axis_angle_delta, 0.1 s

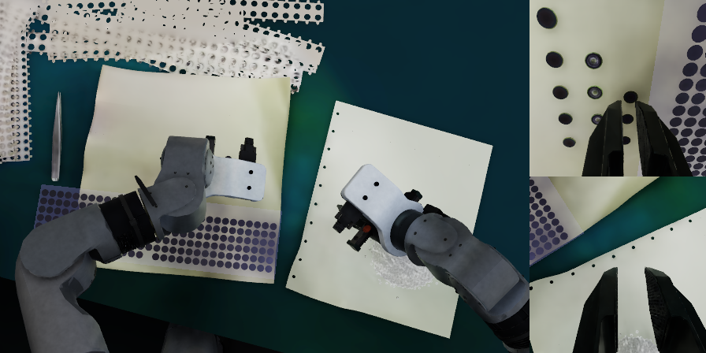R 252 -110 86, 41 50 -77, 77 -64 -1, 18. L 279 82 19, -2 0 -100, -100 9 2, 8. Camera 149 -1 864, 17 0 -98, 0 -100 0

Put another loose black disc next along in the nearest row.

right position: 0.0 0.0 0.0; gripper: 1.9
left position: 0.1 -0.1 -0.4; rotation: 0.36 -0.58 -0.74 1.2; gripper: 0.1
